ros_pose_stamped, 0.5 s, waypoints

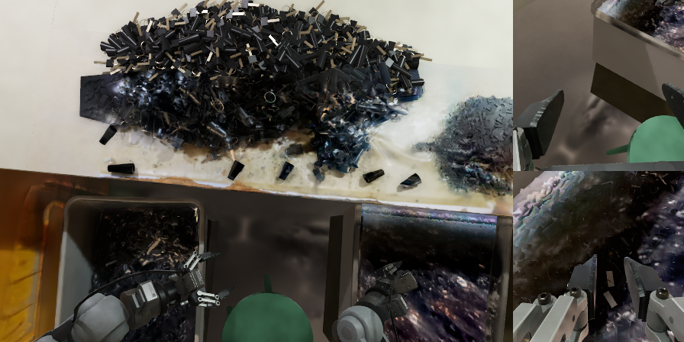R 610 -459 -153, 40 -57 -72, -81 -58 1, 26. L 578 17 3, 31 -72 -62, -82 -53 20, 80. Camera 684 -36 947, 14 0 -99, 9 -100 1
right_pose: {position: {x: 0.6095, y: -0.4586, z: -0.1535}, orientation: {x: 0.826, y: -0.423, z: 0.329, w: 0.174}}
right_gripper: {position: 0.0263}
left_pose: {position: {x: 0.5777, y: 0.0169, z: 0.0030}, orientation: {x: 0.811, y: -0.391, z: 0.331, w: 0.284}}
left_gripper: {position: 0.0799}

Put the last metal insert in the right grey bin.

right_pose: {position: {x: 0.6139, y: -0.4550, z: -0.0583}, orientation: {x: 0.827, y: -0.420, z: 0.333, w: 0.169}}
right_gripper: {position: 0.0799}
left_pose: {position: {x: 0.5778, y: 0.0164, z: 0.0029}, orientation: {x: 0.807, y: -0.393, z: 0.332, w: 0.289}}
left_gripper: {position: 0.0805}
